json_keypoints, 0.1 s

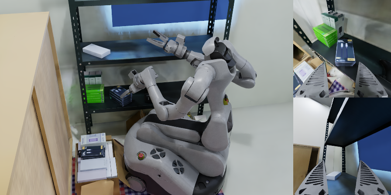R 428 -261 925, 93 5 37, 5 -100 0, 118. L 563 -160 512, 60 -27 -75, -41 -91 0, 111. Camera -219 1467 1710, 30 -77 -56, -93 -37 0
{"right": {"points": [317.1, -266.6, 880.2, 424.9, -191.6, 924.5, 432.0, -329.8, 924.8]}, "left": {"points": [490.6, -127.0, 601.9, 535.6, -219.3, 511.7, 589.6, -100.2, 511.5]}}

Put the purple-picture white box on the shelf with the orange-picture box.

{"right": {"points": [317.0, -266.5, 880.4, 424.8, -190.8, 924.6, 432.0, -330.6, 924.9]}, "left": {"points": [483.3, -113.8, 598.9, 528.8, -207.3, 509.8, 584.3, -87.8, 510.2]}}
